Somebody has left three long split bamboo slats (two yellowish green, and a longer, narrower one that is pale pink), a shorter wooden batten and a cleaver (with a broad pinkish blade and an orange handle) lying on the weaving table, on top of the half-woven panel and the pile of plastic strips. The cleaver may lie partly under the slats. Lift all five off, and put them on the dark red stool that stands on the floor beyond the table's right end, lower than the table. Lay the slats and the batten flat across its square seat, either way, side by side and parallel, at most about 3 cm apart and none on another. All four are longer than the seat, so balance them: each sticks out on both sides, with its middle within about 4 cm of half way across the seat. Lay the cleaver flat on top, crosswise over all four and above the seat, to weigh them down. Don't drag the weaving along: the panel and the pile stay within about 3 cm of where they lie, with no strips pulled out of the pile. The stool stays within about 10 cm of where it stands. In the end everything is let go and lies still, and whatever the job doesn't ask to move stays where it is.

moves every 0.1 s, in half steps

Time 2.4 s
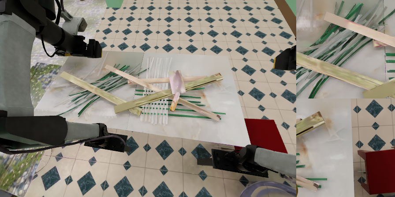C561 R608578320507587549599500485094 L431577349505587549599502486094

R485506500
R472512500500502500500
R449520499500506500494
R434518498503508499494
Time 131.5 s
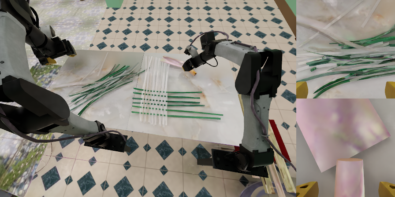C561 R550649391455584531576517562054 L399585353481590540590500543070

R501508503
R501508503
R502508501
R501508503
R501504503
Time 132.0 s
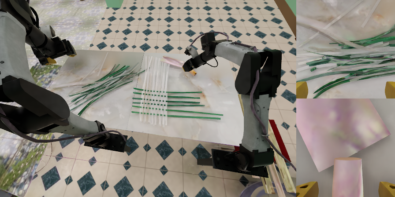C561 R550650391454584530576519562054 L399585353481590540590500543070

hold
hold
hold
hold
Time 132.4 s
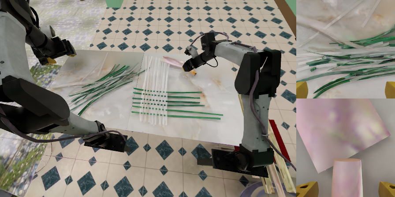C561 R550650391454583530576519562054 L399585353481590540590500543070

hold
hold
R500500500501500498460
R500500500501500498460
R500500500500500500467
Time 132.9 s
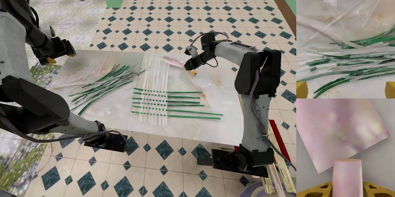C561 R550650392454583530576519562022 L399585353481590540590500543070

R500500500501500498479
R500500500501500498479
R500500500501500498479
R499466502506500500490
R500432506513500501490
R504412501513500499490
R509392495512500496490
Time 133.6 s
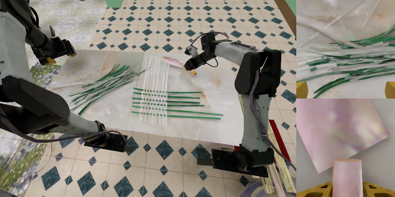C561 R550650391454584530576520562022 L399585353481590540590500543070

R516384487503498493490
R523382485498498488490
R518392498506496491490
R513412510510494495490
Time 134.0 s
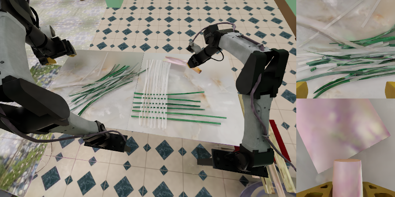C561 R554641387460589522578520560022 L399585353481590540590500543070

R507436509512494498490
R501452509510494502490
R498466506509496504490
R496468505509496504490
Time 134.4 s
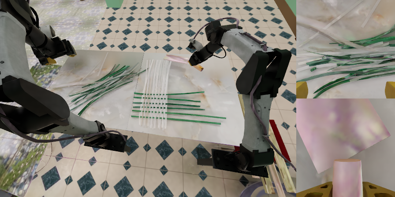C561 R555637387461589523578518560022 L399585353481590540590500543070

R494468504507496503490
R495468502507496503490
R495470502507496503490
R495470502507496505490
R495470502507498505490
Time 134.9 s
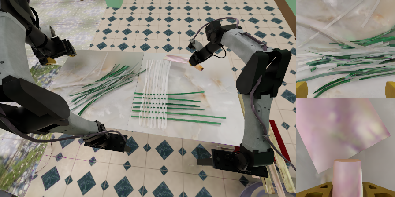C561 R555637387461589523577517561022 L399585353481590540590500543070

R495472502507498505490
R497472503505500504490
R497474503506500502490
R499476504
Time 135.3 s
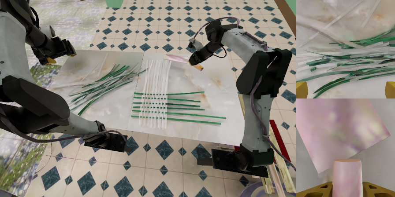C561 R554636387460589524576518562022 L399585353481590540590500543070

R499480502
R499488502
hold
R500508500
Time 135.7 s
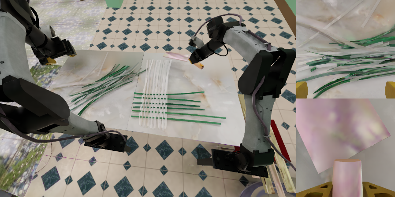C561 R554633388459588526576517562023 L399585353481590540590500543070

R502508501
R502508501
R502508501
R500508500
R500508500
R502508501
R502508501
R500508500
R509508493498506499490
R519508486498512499490
R538510463496526499490
R555506442494538498490
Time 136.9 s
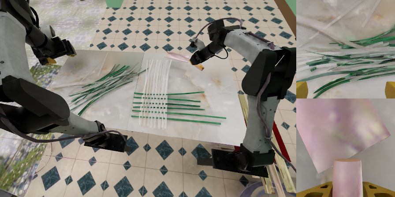C561 R556636386461587530580516558022 L399585353481590540590500543070

R567494434497550497490
R572490432497554497490
R573498430494558498490
R574508428493558497490
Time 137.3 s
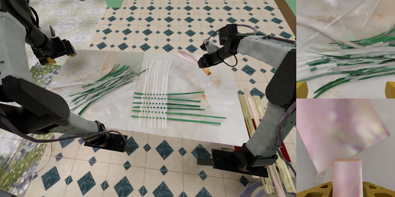C561 R565633379468586540590515540022 L399585353481590540590500543070

R576516427491560496490
R578518428491560494490
R580516428494560493490
R580516428494562493490
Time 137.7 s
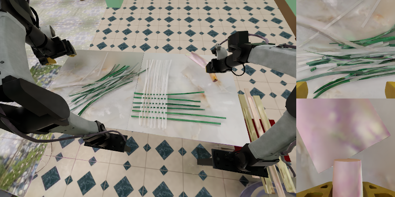C561 R575633369480587546598515514023 L399585353481590540590500543070

R580516428494562493490
R582518429494562493490
R584520428495562491490
R585522426495562491490
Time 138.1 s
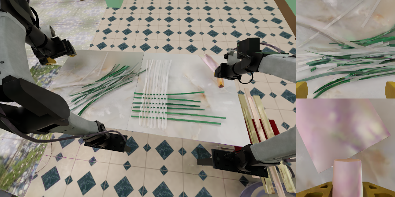C561 R587633358495587549597515483023 L399585353481590540590500543070

R585522426495562491490
R585522426495562491490
R588522425494562489490
R586524424494564489490
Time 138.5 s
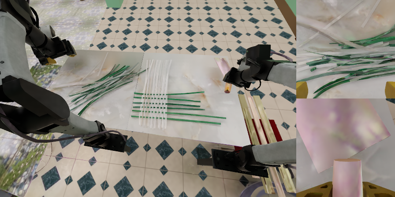C561 R598634348509588547589514457023 L399585353481590540590500543070

R587524422494564489490
R587526421492564488490
R588526419492564488490
R588528414490562487490
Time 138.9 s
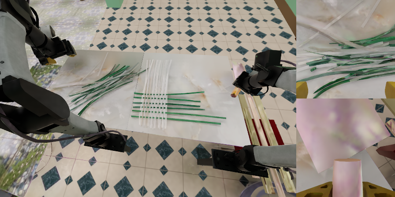C561 R609635340522588543574514434023 L399585353481590540590500543070

R585530409487562489490
R584532406487562489490
R584532408487562489490
R582532406485562488490
